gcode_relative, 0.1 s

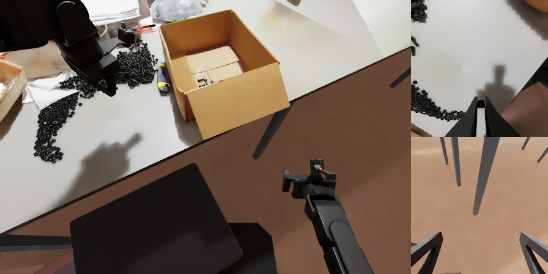R 421 -292 -135, 82 -11 -56, -3 -99 14, 99. L 527 253 136, -3 0 -100, -64 -77 2, 9. Base. Camera 218 24 455, 50 1 -87, 0 -100 -1

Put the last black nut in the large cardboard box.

T2 G91 G1 X6.9 Y-10.6 Z4.4 A0.1 B-0.3 C-0.1 S0.0
